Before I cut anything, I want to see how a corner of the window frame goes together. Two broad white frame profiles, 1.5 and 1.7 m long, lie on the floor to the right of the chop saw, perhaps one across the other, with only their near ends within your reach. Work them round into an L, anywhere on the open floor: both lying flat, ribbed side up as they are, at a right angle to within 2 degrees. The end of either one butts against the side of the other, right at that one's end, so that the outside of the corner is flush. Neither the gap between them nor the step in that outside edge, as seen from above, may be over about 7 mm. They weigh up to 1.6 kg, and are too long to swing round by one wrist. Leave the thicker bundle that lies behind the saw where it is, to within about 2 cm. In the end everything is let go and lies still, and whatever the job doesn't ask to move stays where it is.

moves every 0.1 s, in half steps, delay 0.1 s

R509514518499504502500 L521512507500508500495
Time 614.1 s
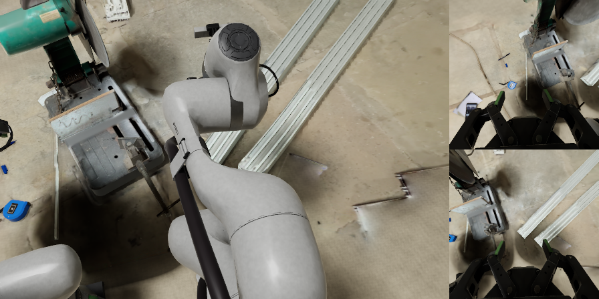C558 R489679403484587547596503527091e516636255 L357681366486588544596502527090e413634227

R518526535499510504500 L541524511500516500495
R530542558498516506500 L566536518500524500488
R538552573496518505500 L584542526500530500492
R542556580496520505500 L594544527503534499494
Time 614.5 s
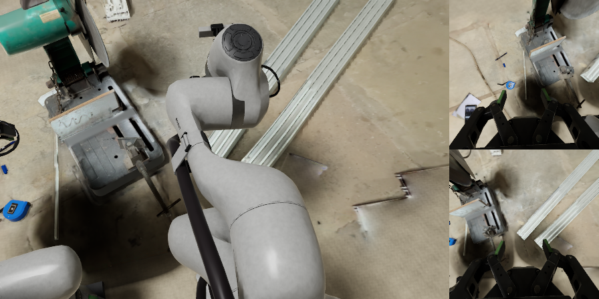C558 R492684408484587547597506522091e515631259 L362686367489589544598503520077e411634226

R543556583494522505500 L596544528503534499492
R543554585494522505500 L594544527503534499492
R544550587496522505500 L594544527503534499492
R534532567497516503500 L569530520503526499500
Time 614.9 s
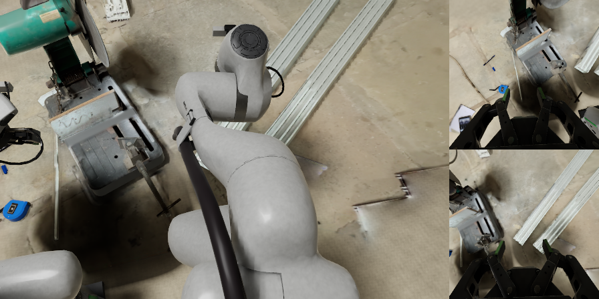C558 R497693418487588547599508512091e512622270 L376693370496589545600502504069e405634225

R533532569496516505500 L569532521503526499492
R534534571498518506500 L572534525501528498492
R540538581498520508500 L583542528500532500493
R530530564498516506500 L568534523500526500500
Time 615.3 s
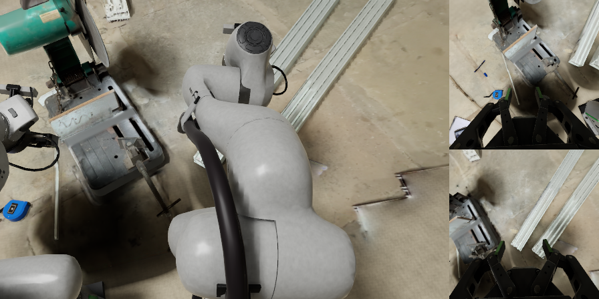C558 R502699426489588546599511504091e511615282 L385698373502589545600503491060e399633226

R531534568496516505500 L570536524501526498491
R531536575498518506500 L574538525501528498491
R535540584498520508500 L586542527501532498492
R527532569498516506500 L569534521499524497500
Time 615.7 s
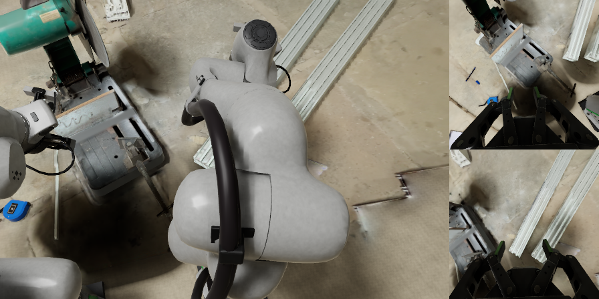C558 R507705435491589546599513495091e509611294 L395703376507589544598503478051e393629230

R526534571498516506500 L571536522498526499492
R526536577498516506500 L574538525498528499492
R532542585498518506500 L583542528499530497492
R525532568499514504500 L568534523499524497500
